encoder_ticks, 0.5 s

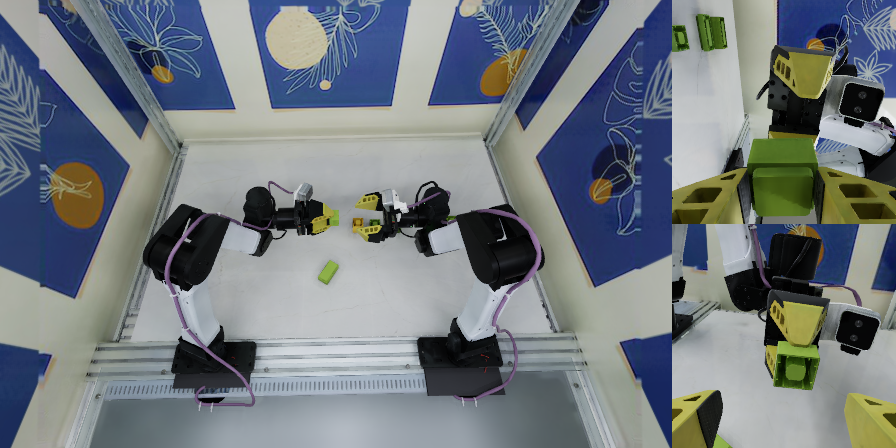R joints 14 106 37 74 -77 -2, 303 -62 176, 0 100 1, 99 0 11, 63. L joints -22 111 43 66 68 -89, 314 8 162, 0 -100 -2, 1 -2 100, 31. Camera -113 -5 851, 51 0 -86, -2 -100 -1
2205,3256,2466,2888,1174,2024,63,1801,3309,2541,2799,2821,1039,31

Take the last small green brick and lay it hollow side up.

2221,3273,2475,2902,1205,2060,64,1800,3317,2541,2823,2834,1021,20
